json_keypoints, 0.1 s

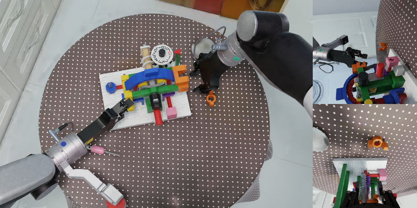R 517 -81 104, -10 40 -91, -97 -24 0, 35. L 435 82 122, 70 -70 -13, -3 15 -99, 16. Camera 123 -6 1075, 32 2 -95, 6 -100 0
{"right": {"points": [528.5, -128.5, 213.4, 543.3, -74.4, 103.8, 490.0, -87.6, 103.8]}, "left": {"points": [350.9, 165.5, 138.4, 434.5, 84.3, 104.7, 435.7, 78.8, 140.0]}}

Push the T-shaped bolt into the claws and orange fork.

{"right": {"points": [534.4, -130.0, 191.9, 545.4, -63.9, 88.8, 493.5, -77.4, 88.6]}, "left": {"points": [349.8, 163.8, 137.8, 433.4, 81.2, 111.8, 434.1, 78.2, 131.6]}}
